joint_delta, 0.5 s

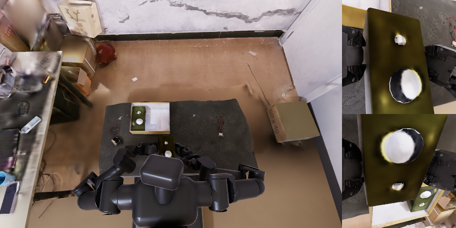R joints -11 -62 70 -150 19 57 8, 279 -75 176, 54 46 -71, 81 -6 58, 0. L joints 3 47 -37 -142 -24 49 -55, 280 64 173, 19 -54 -82, -98 -2 -22, 0. Camera 62 -24 1437, 35 -2 -94, -3 -100 1

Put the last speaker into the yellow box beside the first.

R402600486512522569625500 L371474493539505528409500
